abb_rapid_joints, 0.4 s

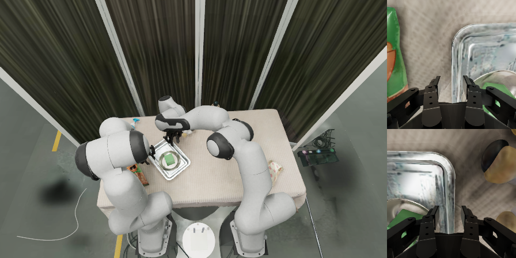R joints 21 50 23 -82 -10 109 -43, 481 165 45, -34 -11 -93, 64 -75 -14, 35. L joints 22 8 -7 -151 -23 144 -49, 357 312 44, -16 -29 -94, 65 -75 13, 35. Camera -158 32 1224, 53 1 -85, 1 -100 -1
T_ROB_R: MoveAbsJ [21.1,50.3,22.6,-81.7,-10.3,109.1,-42.6], vmax, fine, tool0;
T_ROB_R: g_MoveTo 35.5;
T_ROB_L: MoveAbsJ [22.3,8.4,-7.3,-151.1,-22.6,143.7,-49.4], vmax, fine, tool0;
T_ROB_L: g_MoveTo 35.5;

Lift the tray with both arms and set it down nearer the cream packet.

T_ROB_R: MoveAbsJ [20.8,50.0,22.3,-85.3,-10.8,113.5,-41.8], vmax, fine, tool0;
T_ROB_R: g_MoveTo 35.8;
T_ROB_L: MoveAbsJ [21.9,11.1,-8.0,-151.1,-25.1,146.6,-47.5], vmax, fine, tool0;
T_ROB_L: g_MoveTo 35.8;
